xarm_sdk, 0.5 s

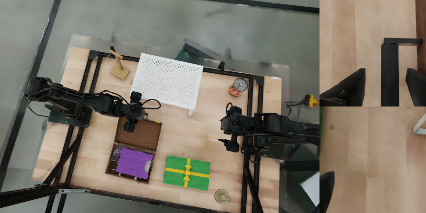R -2 -244 218, 1 47 -88, 100 -1 0, 79. L 43 125 115, 24 -49 -84, -95 7 -31, 32. Camera -198 -5 1147, 27 4 -96, 16 -99 0
right.set_servo_cartesian([-2.0, -243.8, 218.3, 179.9, -27.9, 89.6])
right.set_gripper_position(843)
left.set_servo_cartesian([42.6, 124.8, 114.8, -159.7, -26.6, -103.5])
left.set_gripper_position(337)

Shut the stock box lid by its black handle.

right.set_servo_cartesian([-2.1, -243.9, 218.2, 179.9, -27.9, 89.7])
right.set_gripper_position(846)
left.set_servo_cartesian([42.2, 124.8, 114.0, -159.7, -26.6, -103.5])
left.set_gripper_position(50)
